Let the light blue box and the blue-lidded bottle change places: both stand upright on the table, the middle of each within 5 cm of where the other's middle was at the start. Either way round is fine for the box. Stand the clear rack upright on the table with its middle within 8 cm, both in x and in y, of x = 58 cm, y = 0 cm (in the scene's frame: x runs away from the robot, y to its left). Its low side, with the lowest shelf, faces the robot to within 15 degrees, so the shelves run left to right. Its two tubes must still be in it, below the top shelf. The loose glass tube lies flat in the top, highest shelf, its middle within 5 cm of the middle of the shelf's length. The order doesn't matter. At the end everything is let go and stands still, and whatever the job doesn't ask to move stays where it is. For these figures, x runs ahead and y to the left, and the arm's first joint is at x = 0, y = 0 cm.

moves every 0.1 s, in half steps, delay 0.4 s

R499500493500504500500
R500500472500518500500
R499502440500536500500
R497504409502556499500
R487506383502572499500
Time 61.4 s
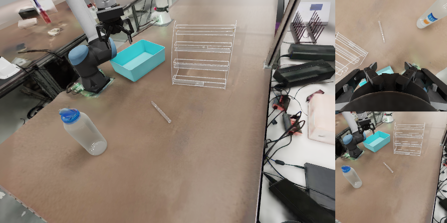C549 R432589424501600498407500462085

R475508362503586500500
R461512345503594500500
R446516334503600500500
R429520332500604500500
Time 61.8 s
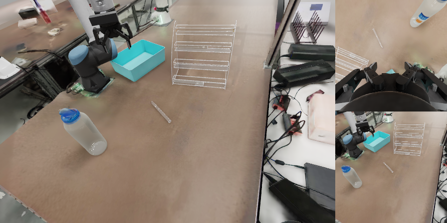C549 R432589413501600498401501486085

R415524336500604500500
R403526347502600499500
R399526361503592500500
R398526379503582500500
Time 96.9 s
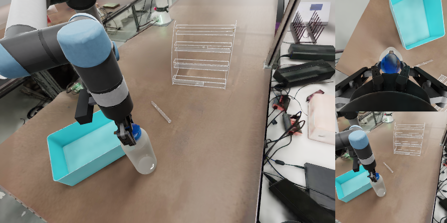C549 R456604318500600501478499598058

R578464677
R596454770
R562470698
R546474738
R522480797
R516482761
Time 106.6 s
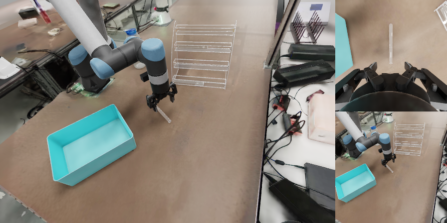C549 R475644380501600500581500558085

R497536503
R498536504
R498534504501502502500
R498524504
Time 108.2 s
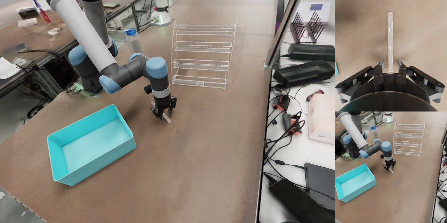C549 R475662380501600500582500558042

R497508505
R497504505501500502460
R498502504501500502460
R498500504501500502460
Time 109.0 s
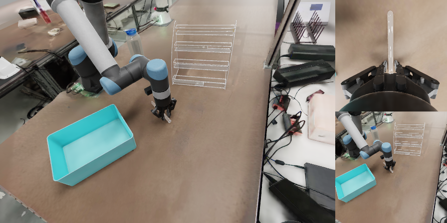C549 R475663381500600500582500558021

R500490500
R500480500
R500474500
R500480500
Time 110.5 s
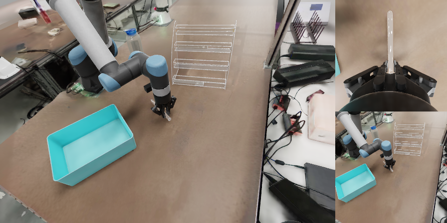C549 R476659381500600500581500558017

R689342657491460489490
R682326692491458489490
R611388632495472494490
R594384649495472494490
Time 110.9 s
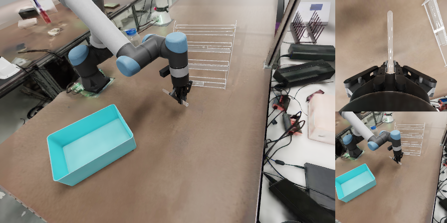C549 R501642392504600496571500571017

R585366676495468491490
R574382657495474491490
R548396650496476493490
R536390661496476493490
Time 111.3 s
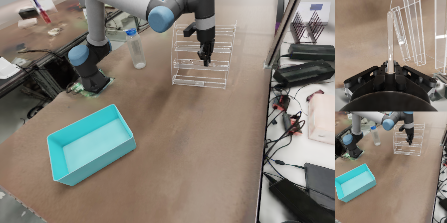C549 R529615420511599493553500585017

R535362700497468490490
R515398652499478493490
R504440595500486497490
R502476543500494500490
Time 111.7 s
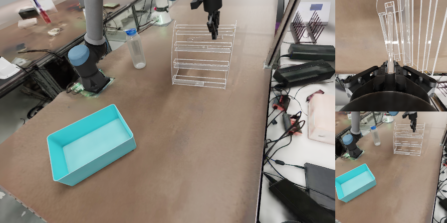C549 R541593449518598492538500592017

R502498512
R503504500
R503504500
R500506500
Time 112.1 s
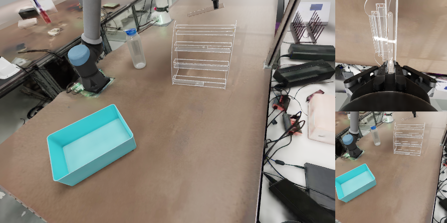C549 R544574475523597494525500597017

R500506500
R500504500
hold
hold
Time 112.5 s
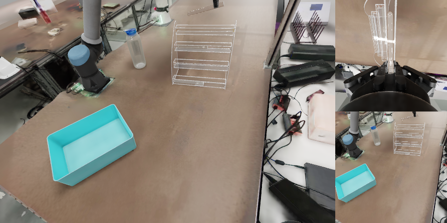C549 R544574475523597494525500597017

R500512500
R500524500
R500534500
R500532500
R500532500
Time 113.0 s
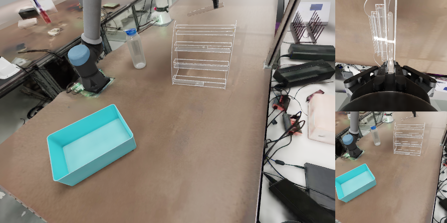C549 R544575475523597494525500597017

R500532500
R498532501
R498532501
R498522501
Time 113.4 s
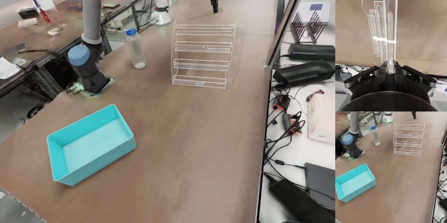C549 R544580475523597494525500597017

R500520500
R500520500
R497524500
R497522500
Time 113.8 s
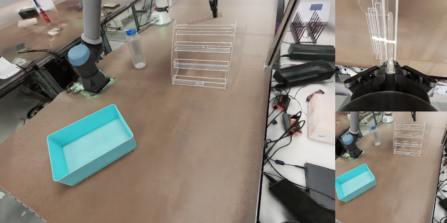C549 R544586475523597494525500597017

R497522500
R500518500
R500518500
R500512500
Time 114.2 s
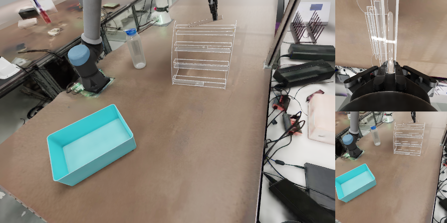C549 R544589475523597494525500597017

R497512500
R497512500
R497512500
R500506500
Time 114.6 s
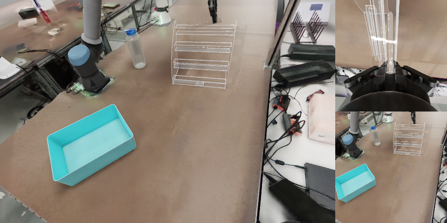C549 R544592475523597494525500597017

R500504500
R500504500500500500540
R499502498500500500540
R499502498500500500540
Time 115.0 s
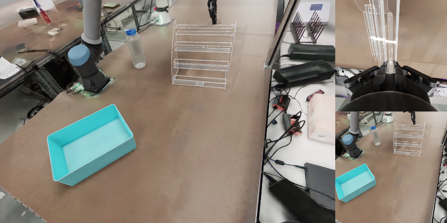C549 R544593475523597494525500597017

R500500500500500500540
R500498500500500500540
R500494500500500500535
R500482500500500500524
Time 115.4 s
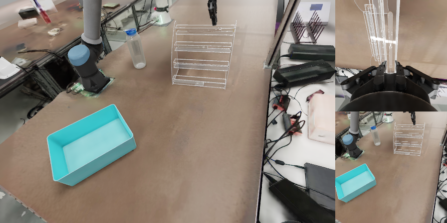C549 R544594475523597494525500597033

R500470500500500500513
R500474500
R500484500
R500492500
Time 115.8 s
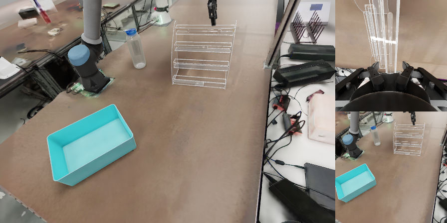C549 R544594475522597494525500597078

R500492500
R500494500
R500496500
hold
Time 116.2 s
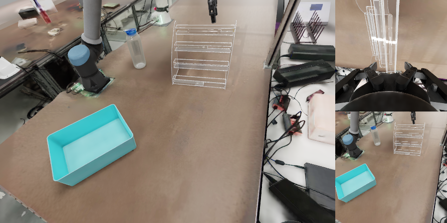C549 R544591475522597494525500597085

hold
hold
hold
R491506502501500504500
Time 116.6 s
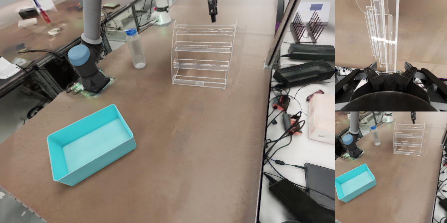C549 R544590475522597494525500597085

R481514505502500509500
R474520506503500513500
R481516505503500510500
R481518505503500510500
R481522505503500510500
R475528505503500513500
R475530505504500515481
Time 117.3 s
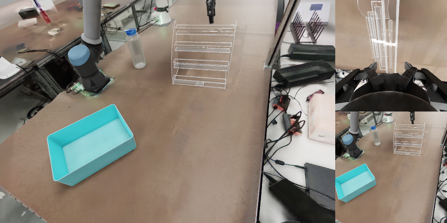C549 R541592476517598495525500597085

R475534505504500515481
R480532504503500513483
R481532503502500512500
R484534503502500512500
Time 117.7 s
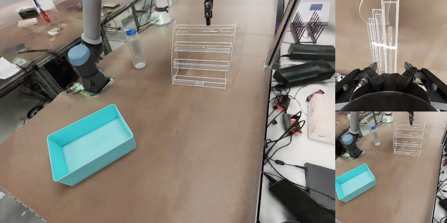C549 R537594477511599497525500597084

R485534504502500509500
R490534503502500506500
R491532502
R494528502501500504500
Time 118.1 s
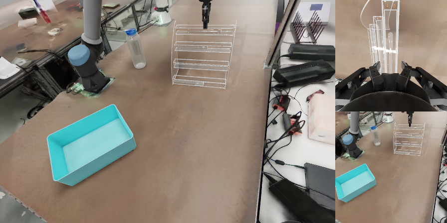C549 R533598478504600499525500597066

R496524501
R497520500
R500520500
R500518500
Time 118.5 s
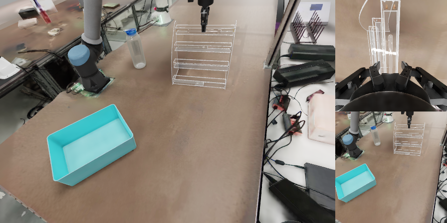C549 R532602479501600500524500597066

R500516500
R497512500501500502460
R497510500501500502460
R497508500501500502460
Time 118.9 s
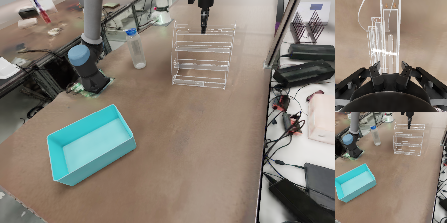C549 R532604479501600500524500597066

R500504500498500501460
R500504500498500501460
R500502500500500500460
R499502498501502502460
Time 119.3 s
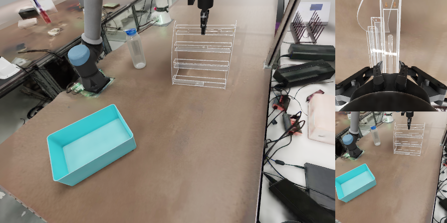C549 R531605479500600500524500597045

R500500500
R500498500
R500494500
R500482500
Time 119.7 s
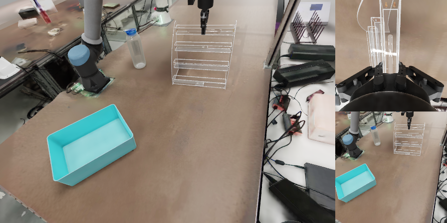C549 R531605479500600500524500597040

R500470500
R503466500
R503476500
R503484500
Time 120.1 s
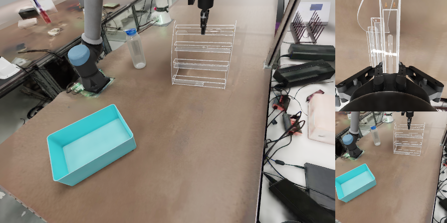C549 R531605479499600500525500597040

R502492499
R503492500
R503492500
R500494500
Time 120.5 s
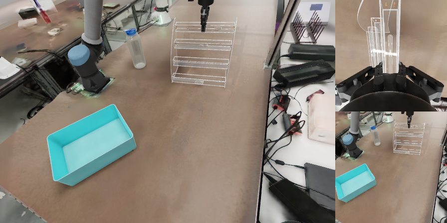C549 R531602479499600500525500597040

hold
hold
hold
hold
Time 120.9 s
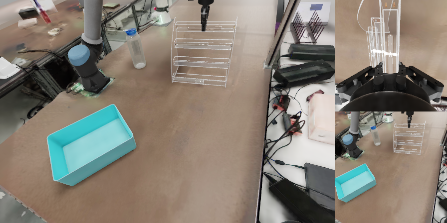C549 R531601479499600500525500597040

R500500494500502500490
R499500474500512500490
R499500446500528500490
R497500416500544500490
R494500393500558500490
R485500374500568500490
R478502359500578500490
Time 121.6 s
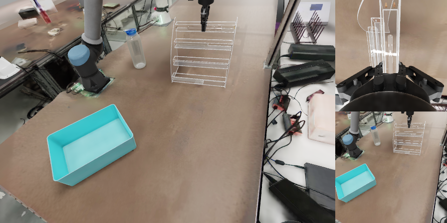C549 R531600476499600500530500596040

R472502349500584500490
R465502344500588500490
R457502343500590500490
R451502345500590500490
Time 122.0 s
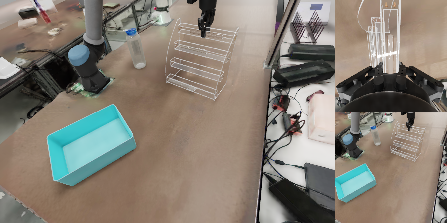C549 R530600456500600500562500578040

R446502352500586500490
R444502365500582500490
R444504380500574500490
R447504396500566500490
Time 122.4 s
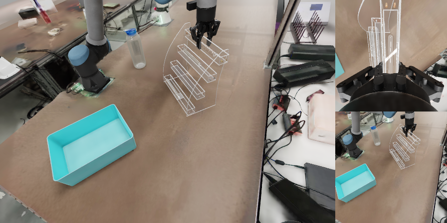C549 R524600428500600500594500533040

R452504415501554502490
R461504438501542502490
R475504464501526502490
R488502486500512500490
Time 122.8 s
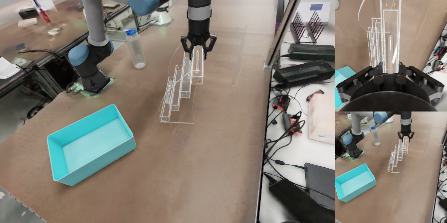C549 R514600404500600500599500483040

R496502495
hold
R497504500
R498504501
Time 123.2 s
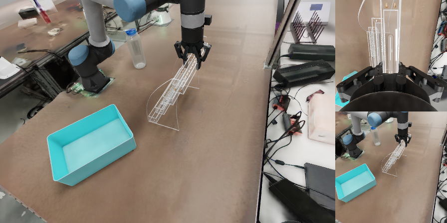C549 R508600393500600500592500460040

R498504501
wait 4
R500508500
R500518500
R500520500
R500516500
R500510500
R500508500
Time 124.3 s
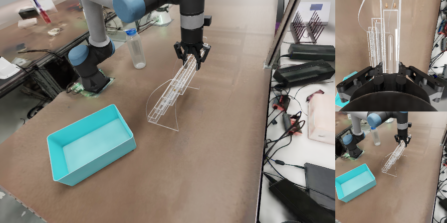C549 R508601393500600500591500459040

R500508500498500501540
R500506500498500501540
R500506500501500502540
R500504500501500502537
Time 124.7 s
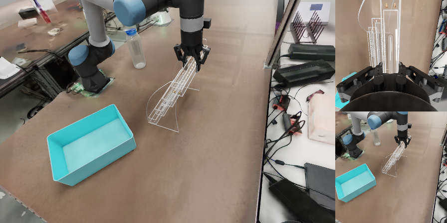C549 R507603393501600500591500459040

R500500500500500500526
R502496499500500500515
R500484500
R500472500
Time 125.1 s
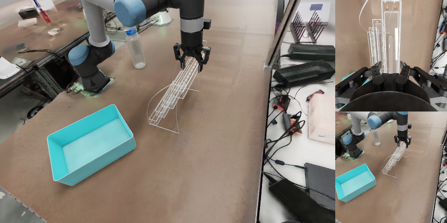C549 R507604393500600500591500459065

R500466500
R500464500
R500464500
R500464500
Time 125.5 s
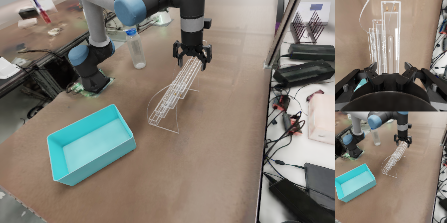C549 R507603393500600500591500459085

R500464500
R500462500
R500460500
R500460500
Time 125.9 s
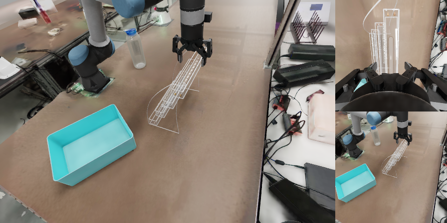C549 R507597393500600501591501459085

R500460500
R500462500
R500474500
R500488500
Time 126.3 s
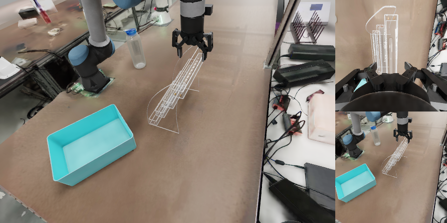C549 R508592393500600501591501459085

R500494500
R500494500
R500494500
R500494500
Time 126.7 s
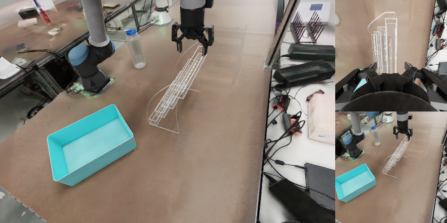C549 R508587393500600501591501459085

R500496500
hold
hold
hold
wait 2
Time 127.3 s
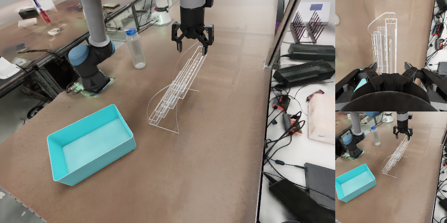C549 R508586393500600501591500459085

hold
hold
hold
hold
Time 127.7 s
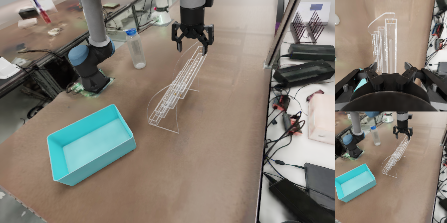C549 R508586393500600501591500459085

hold
hold
hold
hold
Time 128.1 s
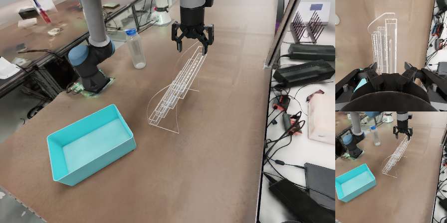C549 R508586393500600501591500459085

done
